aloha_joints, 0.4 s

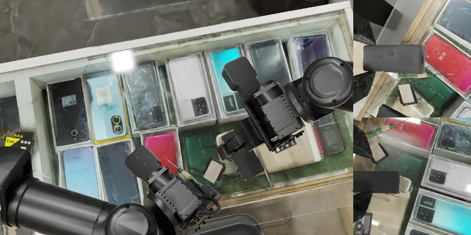R joints -81 -60 102 -119 -144 41 -56, 295 -162 71, -2 14 -99, 29 -95 -14, 59. L joints -66 24 -106 -140 158 -61 72, 173 -53 67, -10 -19 -98, 56 -82 10, 47. Camera 156 3 1054, 22 -5 -97, -20 -98 0
[-1.144, 0.411, -1.849, -2.436, 2.760, -1.069, 1.253, 0.49, -1.417, -1.050, 1.779, -2.075, -2.506, 0.718, -0.981, 0.62]

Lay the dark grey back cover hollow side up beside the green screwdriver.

[-1.159, 0.778, -1.793, -2.523, 2.751, -0.603, 0.988, 0.37, -1.409, -1.174, 1.700, -1.986, -2.389, 0.854, -0.556, 0.62]
